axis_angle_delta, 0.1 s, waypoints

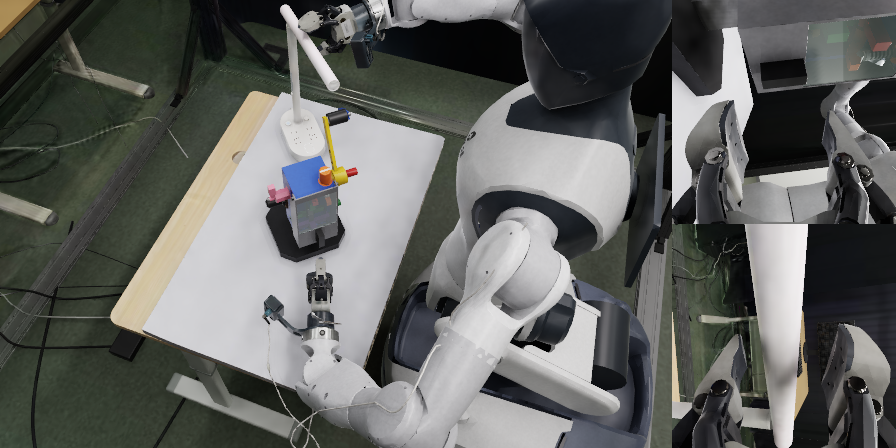R 526 -176 401, 72 67 -16, 28 -7 96, 59. L 359 180 113, 38 -92 9, -8 6 99, 59. Camera 110 743 1244, 19 -51 -84, -94 -35 0

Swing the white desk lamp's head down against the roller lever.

right position: -1.8 -2.1 0.2; rotation: -0.71 0.59 -0.38 0.4; gripper: 6.0
left position: 0.0 -0.1 0.0; rotation: -0.11 -0.99 -0.06 0.2; gripper: 6.0
